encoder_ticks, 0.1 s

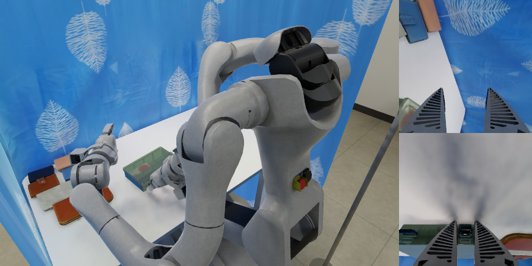R joints 23 24 -129 -111 -28 -53 74, 349 178 19, 61 7 -79, -12 99 0, 38. L joints 92 23 -28 -121 -136 40 40, 524 236 177, 81 -50 -31, 26 -16 95, 94. Camera -309 504 756, 63 -53 -56, -64 -77 0
2307,2325,577,787,1727,1445,2890,38,3100,2306,1729,676,502,2505,2504,94

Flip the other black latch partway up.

2317,2333,576,796,1744,1441,2880,21,3100,2306,1729,676,502,2505,2504,95
